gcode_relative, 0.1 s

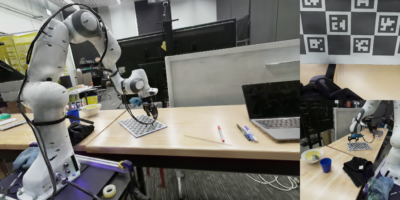R 544 -214 -1, 13 -12 -98, 65 76 0, 86. Camera -380 -594 367, 90 37 -23, 35 -93 -12

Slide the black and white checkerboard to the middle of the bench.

G91 G1 X-2.9 Y6.0 Z0.1 A0.0 B0.0 C1.0 S85.1
